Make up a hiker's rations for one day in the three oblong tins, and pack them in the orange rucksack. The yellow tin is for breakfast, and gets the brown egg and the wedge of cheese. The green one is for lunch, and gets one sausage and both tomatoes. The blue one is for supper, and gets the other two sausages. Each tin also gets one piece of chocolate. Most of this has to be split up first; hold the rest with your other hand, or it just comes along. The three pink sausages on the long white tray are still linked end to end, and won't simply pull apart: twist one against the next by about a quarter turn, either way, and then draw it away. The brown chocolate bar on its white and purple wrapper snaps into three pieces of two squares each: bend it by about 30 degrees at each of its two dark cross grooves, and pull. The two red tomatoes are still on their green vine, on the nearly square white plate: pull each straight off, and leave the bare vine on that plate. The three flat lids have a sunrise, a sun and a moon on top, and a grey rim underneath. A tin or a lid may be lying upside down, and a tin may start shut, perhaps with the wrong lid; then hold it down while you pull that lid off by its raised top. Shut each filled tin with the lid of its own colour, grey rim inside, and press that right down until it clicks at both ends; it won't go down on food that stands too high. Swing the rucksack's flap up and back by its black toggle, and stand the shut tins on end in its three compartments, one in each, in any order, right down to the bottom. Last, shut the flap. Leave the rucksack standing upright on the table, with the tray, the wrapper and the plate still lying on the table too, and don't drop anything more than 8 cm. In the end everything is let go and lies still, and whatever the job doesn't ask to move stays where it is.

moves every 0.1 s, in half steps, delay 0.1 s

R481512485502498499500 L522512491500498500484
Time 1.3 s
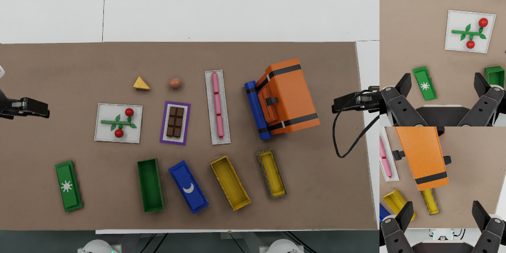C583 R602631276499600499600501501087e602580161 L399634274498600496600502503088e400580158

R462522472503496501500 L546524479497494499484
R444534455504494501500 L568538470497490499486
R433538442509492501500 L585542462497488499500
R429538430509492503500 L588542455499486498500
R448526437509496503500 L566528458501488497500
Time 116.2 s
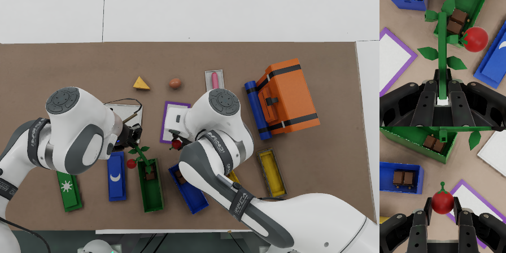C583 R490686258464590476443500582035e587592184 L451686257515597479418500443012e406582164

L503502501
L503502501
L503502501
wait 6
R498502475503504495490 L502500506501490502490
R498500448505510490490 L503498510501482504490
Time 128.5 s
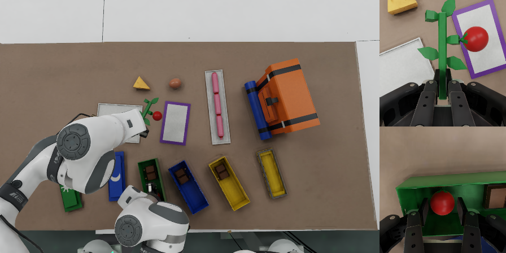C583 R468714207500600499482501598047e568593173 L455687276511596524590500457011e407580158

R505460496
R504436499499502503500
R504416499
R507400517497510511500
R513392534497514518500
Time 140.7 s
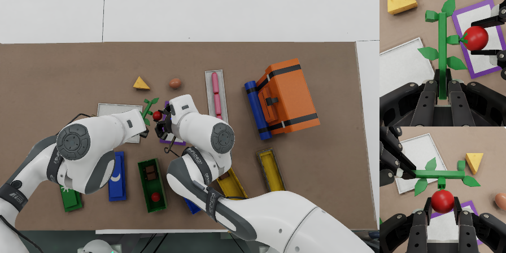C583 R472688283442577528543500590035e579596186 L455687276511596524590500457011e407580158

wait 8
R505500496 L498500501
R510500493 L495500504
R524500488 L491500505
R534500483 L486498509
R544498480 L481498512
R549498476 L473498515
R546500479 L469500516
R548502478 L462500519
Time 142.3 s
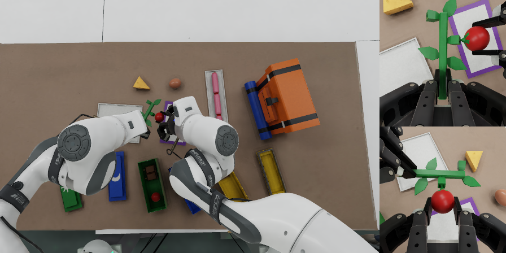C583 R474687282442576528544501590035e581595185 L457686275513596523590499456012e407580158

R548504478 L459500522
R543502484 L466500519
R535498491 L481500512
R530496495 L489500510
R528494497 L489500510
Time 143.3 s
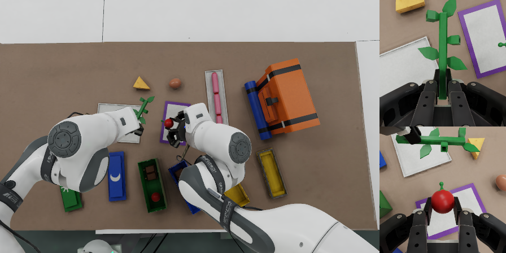C583 R482689276443578527543501590035e586590181 L451686278512596524591499458012e406580158

R509492510 L494500508
R509492510 L496500508
R509494508 L498500507
R506496504 L502502506
L503502503
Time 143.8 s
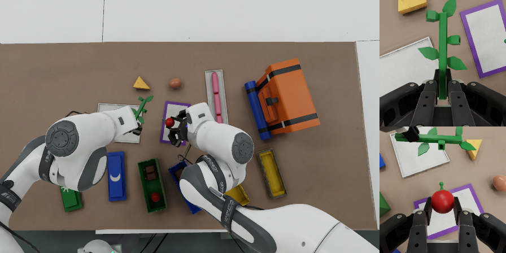C583 R483688277442577528543500590035e586590181 L450686278512596524591500458012e406580158

L504504501
L504504501
L504504501
L503504501
L501504502
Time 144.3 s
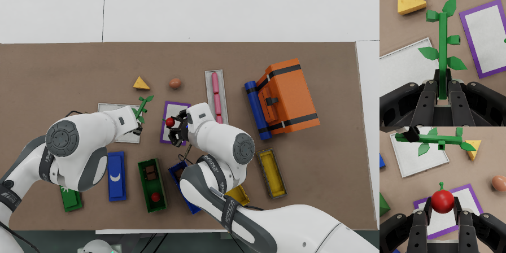C583 R484688277442577528543500590035e586590180 L450686278512596524590500457012e406580158

L501504502
hold
hold
hold
hold
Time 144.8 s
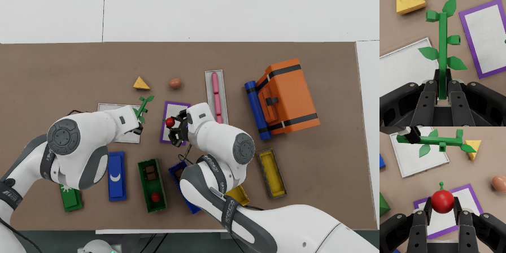C583 R484688277442577528543500590035e586590180 L450687279512596524590499457012e406580159

hold
R503500478498494494490 L479504499500508500490
R507500456498488488490 L457510497500518500490
R502500428495480478490 L434518496500530500490
R499496406495476472490 L422526492499538498490
R500494416497478472490 L431526489499534498490
R498496416497480470490 L431528487499534498490
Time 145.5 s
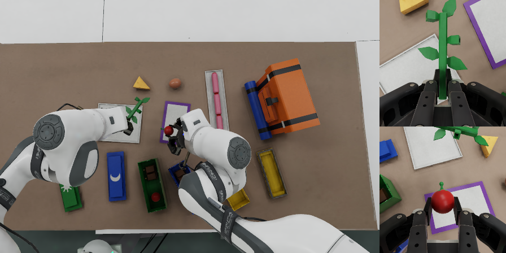C583 R482688268445581521534498594035e586588176 L441689280514597521582501443012e405580160

R496502417498480467490 L432530486499536496490
R498504427497484470490 L441526485499534496490
R491506427498482467490 L437534487501536496490
R491508425497480465490 L438538489501538496490
R490506436498484469490 L446538488501534496490
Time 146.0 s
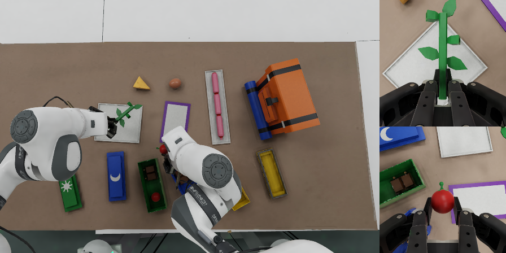C583 R479688251457590512519496598035e584585169 L429694279518597517566501425012e403581161

R484504436498482469490 L446546490499534496490
R480504437498482467490 L450554489501536496490
R481504447498484469490 L460552492501532496490
R477508447498482469490 L468556493501528496490
R472516446500480468490 L475558495501524496490
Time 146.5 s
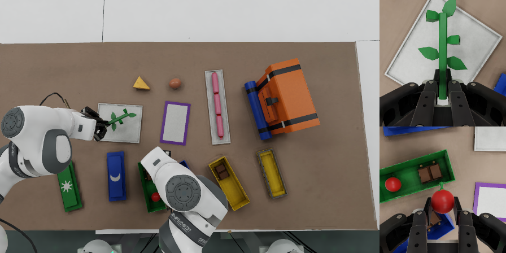C583 R475689235472596504504497600035e581584166 L418703277521597511547500412012e401582166

R473520456499482471490 L483550499502518493490
R469530464500484473490 L489542504503510495490
R469538474498486475490 L494532506503504495490
R470542485499488477490 L498524507504502494490
R470542491500490481490 L501518508504500494490
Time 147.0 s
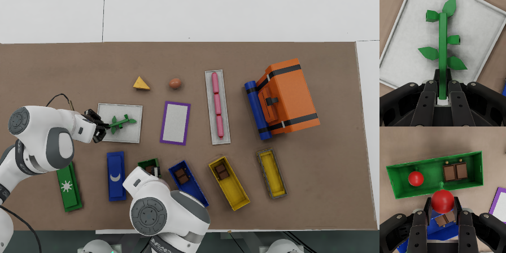C583 R472691222487599500490498600035e578585165 L416711276522597507537499407012e400584171

R476532504501496485490 L501512508504500494490
R480530509502498487490 L500510506504498494490
R483528514503498489490 L500508506504498494490
R484526516503498489490 L500508506504498494490
R486528515503500489490 L500510506504498494490
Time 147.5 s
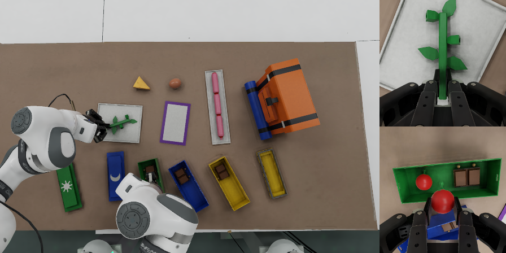C583 R470696217494600498485501599035e574588168 L416713276522597507536499407012e400585172

R486528515503500489490 L499512504503498495490
R484528516503500491490 L499514504503496495490
R484526516505500490490 L499514504503496497490
R487522519505500490490 L499514504503496497490
R488518521506502492490 L499512504503496497490
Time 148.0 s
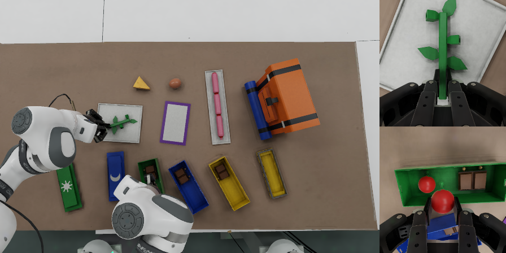C583 R469699215496600497482502598035e572589170 L416714276522597507536499407012e400585173

R489514525504502492490 L499510504503498495490
R492512526504504494490 L499508504503498495490
R492512528504504494490 L499506503
R492514528504504494490 L501504502
R491512524504502494490
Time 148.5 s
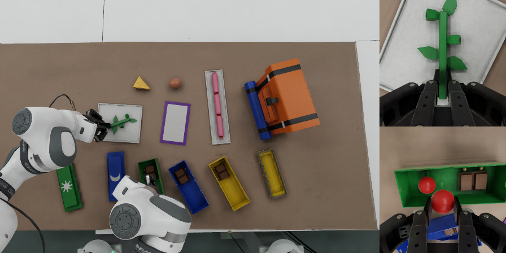C583 R469699216498600498482502598035e571590171 L415715277524597508537499407012e399586174

R490510516
R492504507
R496498501
R502494499
R504494499
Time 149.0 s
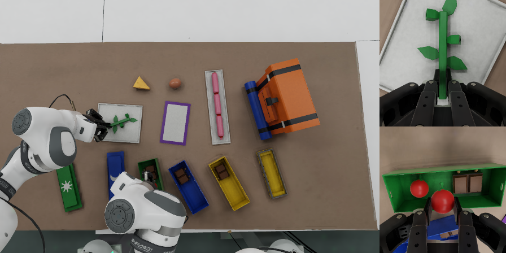C583 R467701218500600499483501599035e569593173 L416715277524597509537499407012e399586174

R506494498
R506496498
R506496498
R506496498
R506496498
R506496498
R506496498
R506496498
R506498498
R506500498
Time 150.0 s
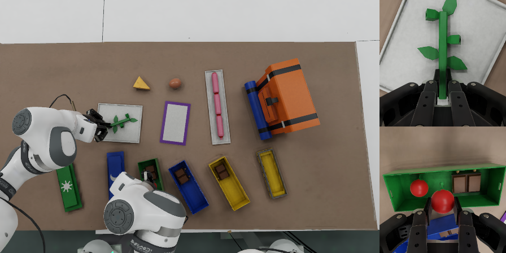C583 R467700218500600499483500599035e569592173 L416715277524597509537499407012e399586174

R505502496
R506504498
R504502499
hold
hold
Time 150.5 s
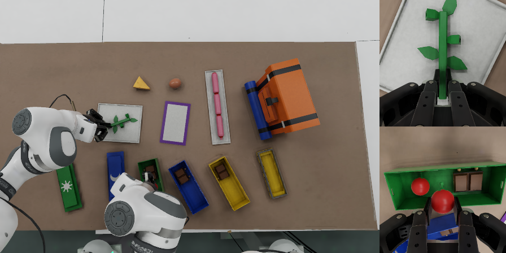C583 R468701218501600500483501598035e569592173 L416715277524597509537499407012e399586174

hold
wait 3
R501506504499494503490 L500498500501500502519
R506512504499488504490 L500498500501500502519
R508524504499488503490 L498498501500500500519
R509534501499488503490 L498496501500500500508
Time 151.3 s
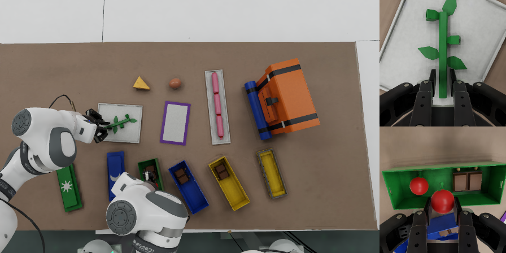C583 R468701219500600500481500598035e570592173 L416715277524597509537499407026e399585173

R504538501499490503490 L496484499
R500536500499492503490 L492472496
R496534501500494500490 L490466495
R495526504 L489470493
R491526505 L487474492
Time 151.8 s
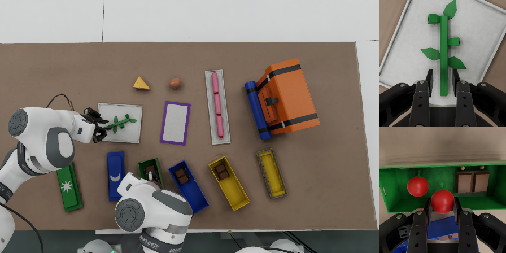C583 R470706218499600500479500598035e570592173 L416712277524596510536500407030e399585172

R489524506 L485480492
R489526504 L485482492
R487528504 L485484492
R487528504 L485482492
R487528504 L485482492
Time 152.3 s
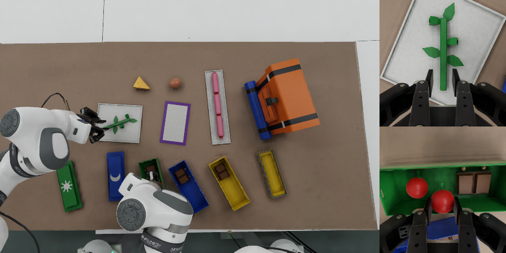C583 R471708218499600500478500598035e570592173 L415707277525596510536501407030e399583169

R485526505 L486488494
R484522503 L486492494
R484520503 L488498495
R484518503 L488500495
R484516503 L488502495
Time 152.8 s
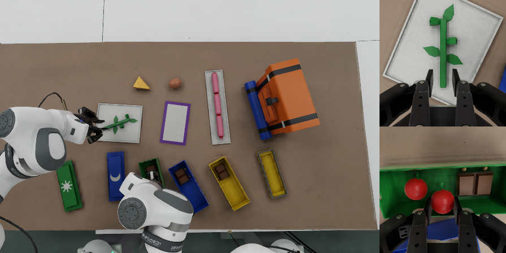C583 R471709218500600500478500597035e570593174 L415705276525596510536501407030e399583167

R484516503 L488502495
R484514503 L489500497
R486510502 L491500499
R487504504 L494500502
R489498506
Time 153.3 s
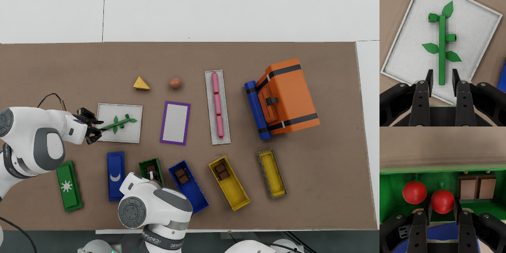C583 R470711218499600500477500597035e569594175 L413706275525596509537499407030e399583167

R493496504
R499496503 L501498504
R504496499 L501498504
R506498498 L501498504
R506498498
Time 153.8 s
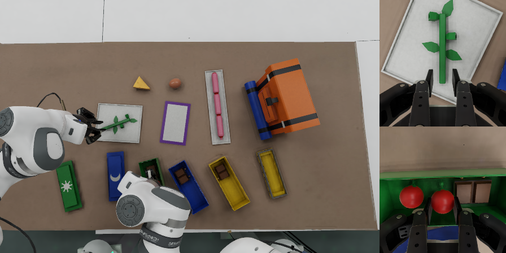C583 R469711219498600500477500597035e568594176 L413705276524597509536499407030e399583167

R506498498
R506498498
R504498499
R504498499
hold
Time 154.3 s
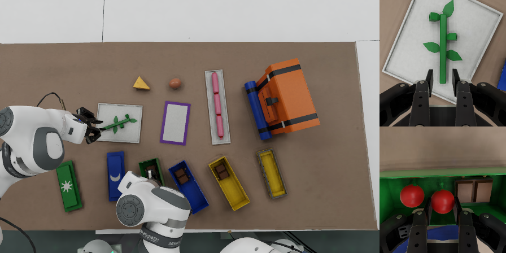C583 R469711219499600499477501597035e568594176 L413705276524597509537499407030e399583167

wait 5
R502498499500500500514
R502498499500500500511
R502496499500500500511
R502498499500500500508
hold
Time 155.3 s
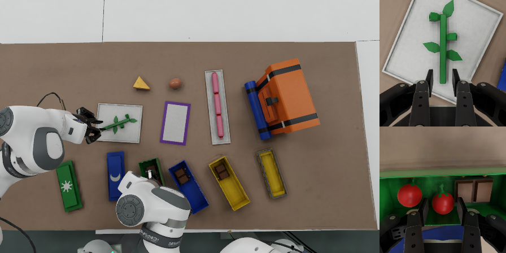C583 R469711219499600499477501597046e568594176 L413705276524597509537499407030e399583167

hold
hold
hold
hold
hold
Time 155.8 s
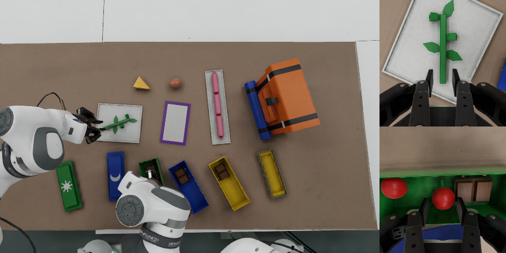C583 R469711219499600499477500597046e568594176 L413705276524597509537499407030e399583167

hold
R501496497
R501492497
R502474499
R502454499
R507430508499508503500
R514412517497514503500
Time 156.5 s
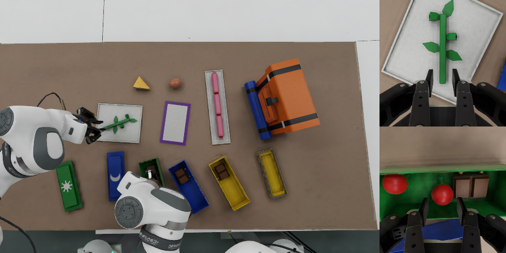C583 R470708220500600501477499597046e569593174 L413706276524597509537499407030e399583167

R531414536497530503500
R544422553495540504500
R551446566495548504500
R552466571495550504500
R539484555493542504500
